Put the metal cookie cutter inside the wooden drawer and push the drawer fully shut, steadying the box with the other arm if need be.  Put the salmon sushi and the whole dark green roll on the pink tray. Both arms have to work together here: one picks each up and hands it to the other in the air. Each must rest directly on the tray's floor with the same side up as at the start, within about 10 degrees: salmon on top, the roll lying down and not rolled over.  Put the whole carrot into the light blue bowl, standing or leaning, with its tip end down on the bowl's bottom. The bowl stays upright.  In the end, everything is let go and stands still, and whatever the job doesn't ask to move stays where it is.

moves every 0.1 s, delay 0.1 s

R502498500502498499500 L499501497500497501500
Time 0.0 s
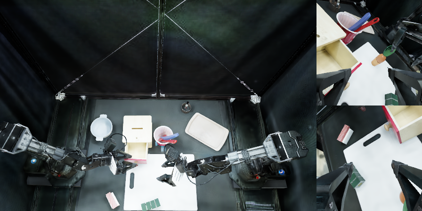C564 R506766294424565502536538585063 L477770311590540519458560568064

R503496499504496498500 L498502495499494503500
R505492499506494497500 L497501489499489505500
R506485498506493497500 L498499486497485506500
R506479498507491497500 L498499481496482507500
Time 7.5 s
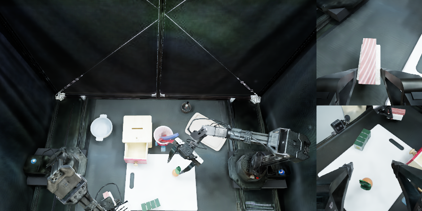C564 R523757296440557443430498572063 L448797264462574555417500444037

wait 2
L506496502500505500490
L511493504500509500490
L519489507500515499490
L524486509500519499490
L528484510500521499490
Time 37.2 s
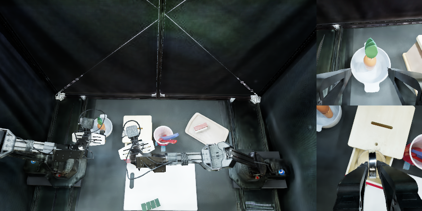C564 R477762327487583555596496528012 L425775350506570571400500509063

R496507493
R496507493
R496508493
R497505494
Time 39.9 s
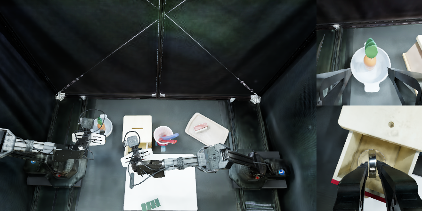C564 R476789325485583554595497532012 L425775350506570571400500509063

R503505506500502499519
R504505505500502499519
R503504505501502499514
R502502502
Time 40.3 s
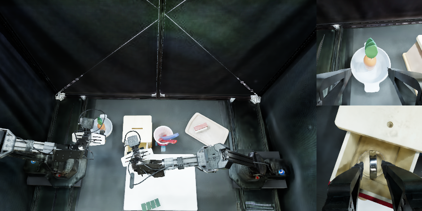C564 R476790326486583555595496530030 L425775350506570571400500509063

hold
hold
hold
R500491498
R501481497
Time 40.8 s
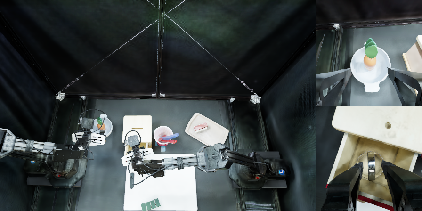C564 R477790326487582555595495530030 L425775350506570571400500509063

R500470490
R497459484500498502500
R495460471502497504470
R495465462503497505470
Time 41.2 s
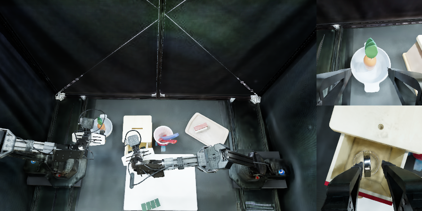C564 R479784323490582557595491529008 L425775350506570571400500509063

R496477457504497504484
R496485456504497505500
R496497462504498505500
R496508466505499504500
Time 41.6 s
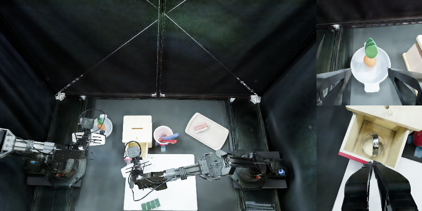C564 R478782309485578561595494531000 L425775350506570571400500509063

R497521472505499503500
R498528477506499503500
R499529487505499503500
R499530496505500502500
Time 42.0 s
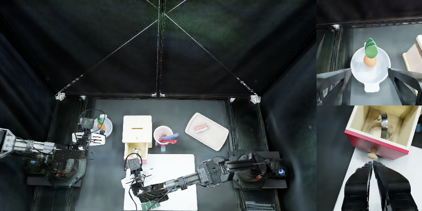C564 R477791303483573566595496530000 L425775350506570571400500509063

R499520509504500501500
R500513519
R501505527
R502501536
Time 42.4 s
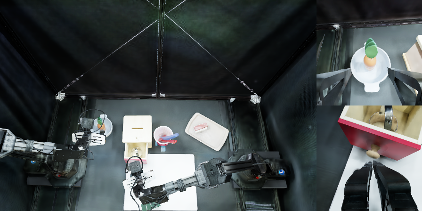C564 R478798308483572567595494531000 L425775350506570571400500509063

R501496539
R499488540
R499485528500500503500
R499485524
